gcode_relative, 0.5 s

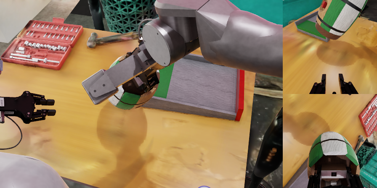R 439 -73 239, 39 38 -84, 60 59 54, 52. L 394 166 127, 41 -78 -47, -88 -47 1, 28. Camera 12 -202 725, 60 17 -78, 19 -98 -8

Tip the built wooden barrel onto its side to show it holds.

T1 G91 G1 X38.9 Y-17.0 Z-6.3 A15.1 B-15.5 C-18.4 S10.7
T2 G91 G1 X-0.2 Y-0.2 Z-0.2 A0.0 B0.0 C0.0 S26.9
